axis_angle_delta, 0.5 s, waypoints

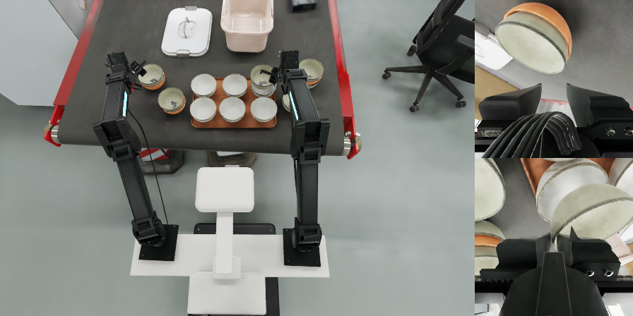R 647 -170 118, 65 14 -75, 12 95 28, 8. L 653 430 116, 71 19 -68, -56 74 -37, 35. Camera -42 -40 937, 36 2 -93, 4 -100 -1

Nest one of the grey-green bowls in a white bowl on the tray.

right position: 0.4 -0.5 0.8; rotation: 0.14 -0.79 -0.60 1.7; gripper: 0.0
left position: -0.2 -0.2 -1.1; rotation: -0.06 0.99 0.15 1.5; gripper: 3.5
